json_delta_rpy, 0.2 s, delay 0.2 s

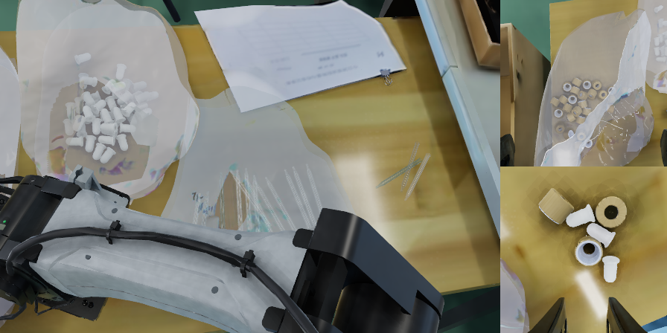R 192 66 58, 18 -4 -98, -39 -92 -4, 27. L 279 291 314, 50 -1 -87, -1 -100 0, 98. Camera 9 -5 707, 44 -20 -88, -9 -98 18

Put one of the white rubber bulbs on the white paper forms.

{"right": {"position": {"x": 0.0, "y": 0.1, "z": 0.4}, "rotation": {"roll": 0.1, "pitch": 0.2, "yaw": 0.0}, "grip": 0.27}}
